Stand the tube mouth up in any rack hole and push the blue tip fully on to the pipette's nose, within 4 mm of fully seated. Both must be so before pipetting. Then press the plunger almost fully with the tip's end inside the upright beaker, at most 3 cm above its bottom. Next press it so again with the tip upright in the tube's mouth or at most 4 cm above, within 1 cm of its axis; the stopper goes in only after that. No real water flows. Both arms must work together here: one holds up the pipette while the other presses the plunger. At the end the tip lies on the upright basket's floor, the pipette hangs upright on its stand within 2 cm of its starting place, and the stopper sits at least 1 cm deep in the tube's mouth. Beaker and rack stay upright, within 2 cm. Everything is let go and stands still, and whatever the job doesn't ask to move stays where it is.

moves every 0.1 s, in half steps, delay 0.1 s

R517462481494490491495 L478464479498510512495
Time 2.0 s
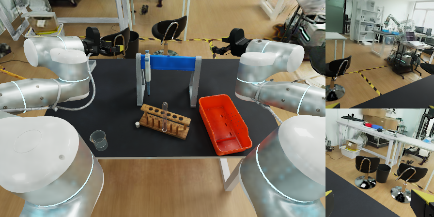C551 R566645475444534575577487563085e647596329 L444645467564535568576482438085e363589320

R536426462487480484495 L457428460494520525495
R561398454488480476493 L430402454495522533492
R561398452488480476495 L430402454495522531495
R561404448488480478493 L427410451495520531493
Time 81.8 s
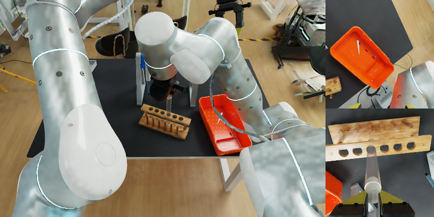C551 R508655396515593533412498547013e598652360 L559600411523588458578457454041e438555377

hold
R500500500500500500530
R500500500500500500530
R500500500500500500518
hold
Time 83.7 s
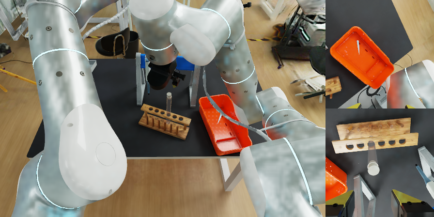C551 R507638393515593533412498547042e589642371 L559600411523588458578457454041e438555377

hold
hold
hold
hold
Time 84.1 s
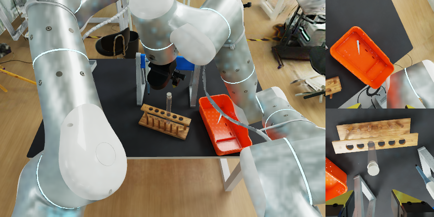C551 R507638393515593533412498547042e588642371 L559600411523588458578457454041e438555377

hold
hold
hold
hold
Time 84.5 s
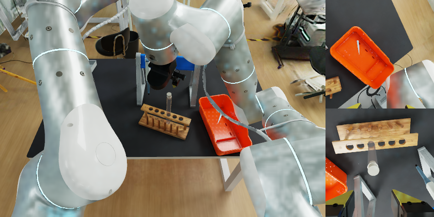C551 R507638393515593533412498547042e588642371 L559600411523588458578457454041e438555377

done
